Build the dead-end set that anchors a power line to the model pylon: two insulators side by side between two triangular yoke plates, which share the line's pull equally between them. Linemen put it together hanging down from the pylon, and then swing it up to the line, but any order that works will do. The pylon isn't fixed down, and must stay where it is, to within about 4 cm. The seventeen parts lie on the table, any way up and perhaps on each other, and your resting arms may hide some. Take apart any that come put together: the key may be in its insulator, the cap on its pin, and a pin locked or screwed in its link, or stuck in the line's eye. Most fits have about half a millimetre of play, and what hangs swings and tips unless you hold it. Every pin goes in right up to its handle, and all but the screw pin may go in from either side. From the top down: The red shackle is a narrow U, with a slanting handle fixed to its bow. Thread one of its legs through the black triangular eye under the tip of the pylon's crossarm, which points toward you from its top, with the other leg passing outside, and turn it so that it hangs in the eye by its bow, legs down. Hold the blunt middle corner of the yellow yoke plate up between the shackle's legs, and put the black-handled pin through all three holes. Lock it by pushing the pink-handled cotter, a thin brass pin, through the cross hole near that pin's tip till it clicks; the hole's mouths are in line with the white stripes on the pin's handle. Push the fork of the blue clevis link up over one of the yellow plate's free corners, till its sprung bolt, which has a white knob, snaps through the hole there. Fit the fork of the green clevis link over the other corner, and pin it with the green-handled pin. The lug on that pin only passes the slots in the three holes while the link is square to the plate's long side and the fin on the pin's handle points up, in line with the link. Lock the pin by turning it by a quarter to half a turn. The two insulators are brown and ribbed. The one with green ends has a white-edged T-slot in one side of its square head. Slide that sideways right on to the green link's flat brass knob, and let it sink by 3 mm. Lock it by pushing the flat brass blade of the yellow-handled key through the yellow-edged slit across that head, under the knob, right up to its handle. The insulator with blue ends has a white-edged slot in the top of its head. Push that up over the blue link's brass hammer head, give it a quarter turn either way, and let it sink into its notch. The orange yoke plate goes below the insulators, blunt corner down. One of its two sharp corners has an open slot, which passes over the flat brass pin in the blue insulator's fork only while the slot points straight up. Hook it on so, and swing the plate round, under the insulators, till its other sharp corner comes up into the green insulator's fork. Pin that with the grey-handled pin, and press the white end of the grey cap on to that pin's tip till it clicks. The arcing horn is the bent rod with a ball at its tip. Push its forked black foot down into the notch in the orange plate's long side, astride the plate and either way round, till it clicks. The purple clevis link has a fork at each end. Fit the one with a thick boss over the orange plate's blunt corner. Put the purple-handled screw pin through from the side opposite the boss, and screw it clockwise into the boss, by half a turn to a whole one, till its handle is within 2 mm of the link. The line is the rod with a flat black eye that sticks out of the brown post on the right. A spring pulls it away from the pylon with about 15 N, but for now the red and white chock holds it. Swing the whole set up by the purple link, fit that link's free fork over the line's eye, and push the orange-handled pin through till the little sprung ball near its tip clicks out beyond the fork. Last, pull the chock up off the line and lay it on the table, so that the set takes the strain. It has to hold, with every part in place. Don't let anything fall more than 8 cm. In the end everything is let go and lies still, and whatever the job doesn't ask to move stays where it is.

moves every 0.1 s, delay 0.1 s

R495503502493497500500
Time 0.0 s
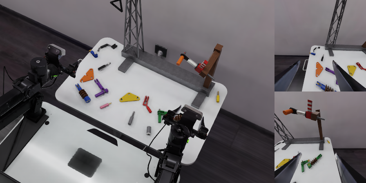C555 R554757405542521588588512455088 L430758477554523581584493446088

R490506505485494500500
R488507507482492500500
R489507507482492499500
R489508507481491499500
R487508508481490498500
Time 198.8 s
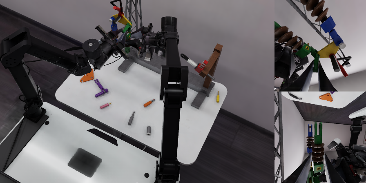C555 R488736482408527526473502404030 L489719483557488581432437538012

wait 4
R499501501
R498502502500500502490
R498502502
hold
R498499499
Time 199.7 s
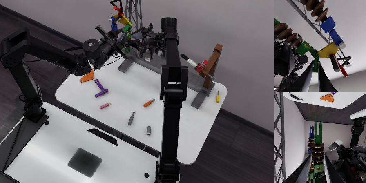C555 R488737483408527528472503404030 L489719483557488581432437538012

R498499498
R498499498
R499499499
R499498499
hold
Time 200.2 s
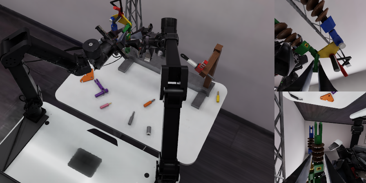C555 R488737482407527527472502404030 L489719483557488581432437538012

R499498499500500499490
R499498499
R500498499
hold
hold
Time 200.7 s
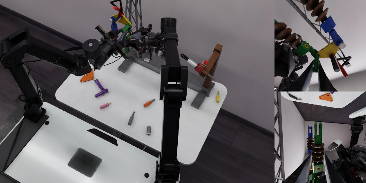C555 R488737482407527526473501404030 L489719483557488581432437538012

hold
R501498500
hold
hold
hold
hold
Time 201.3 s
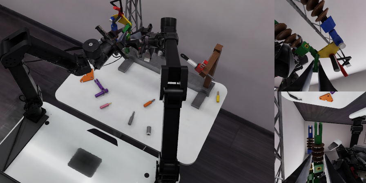C555 R488737482408527527473501404030 L489719483557488581432437538012

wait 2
R501499501
R501497501
R502498502
R502501503
R502503504
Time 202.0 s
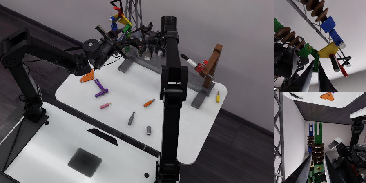C555 R488735482408527527472503404030 L489719483557488581432437538012

R502505504
R503505505
R504505506499501500490
R505505508
R506504509
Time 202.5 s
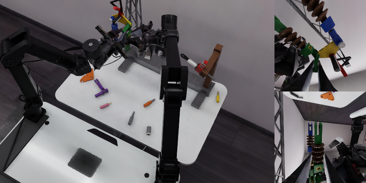C555 R488735483407527526473502404030 L489718483557488581432438538012

R508504511
R510505512501503499490
R510505512501504498490 L502500498
R510505511501504498490 L502501498
R511506511501505497490 L502501498
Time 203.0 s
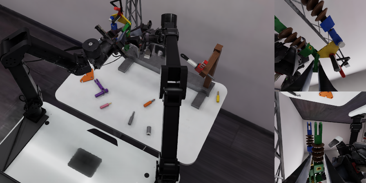C555 R488734484406525523476500403030 L489718483556488582431438537012

R511506511501505497490 L502501498
R510506511501505497490 L502501498
R511506511501505497490 L502501498
R510506510501505497490 L502501498
R510506510501505497490 L502501498
R510506510501505497490 L502501498
R510506510501505497490 L502501498
R510506510501505497490 L502501498
R510506510501505497490 L502501498
R510506510501505497490 L502501498
R508506507501505497490 L502501498
R505506504501505497490 L502501498
R503505501500505497490 L502500498
R501505499500505497490
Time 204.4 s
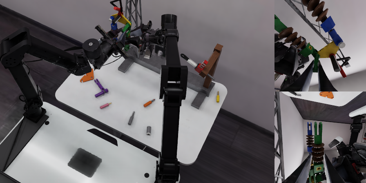C555 R488735483407525525474502403030 L489718483556488582432437538012

R500504499499503498490
R497504498
R495504495
R494503494
R495500496
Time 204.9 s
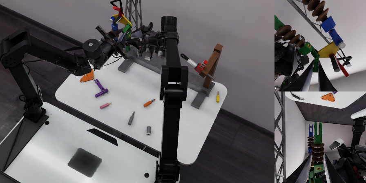C555 R488736483409528529471503404030 L490719482558488581432437539012

R495499498 L498500502
R496499498 L498500502
R496499497 L498500502
R495500496 L499501502
R495500497 L499502502
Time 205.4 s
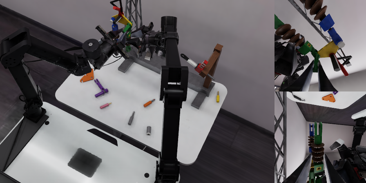C555 R488736483409529530470503405030 L490718482558487581432438539012

R495500497 L499502502
R495500497 L499501502
R495500497 L499501501
R496500497
R498499497
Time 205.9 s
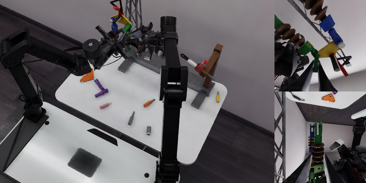C555 R488736483409529529470503405030 L489718482557488581432438539012

R499499498
hold
hold
R500502500
R500502500
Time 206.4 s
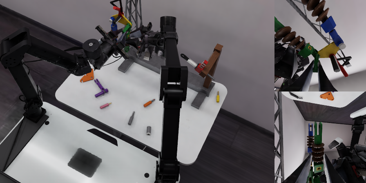C555 R487735482408527528472502404030 L489719483557488581432437538012

R500502501
hold
hold
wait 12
R500502501502499504490
R500504501505498507490
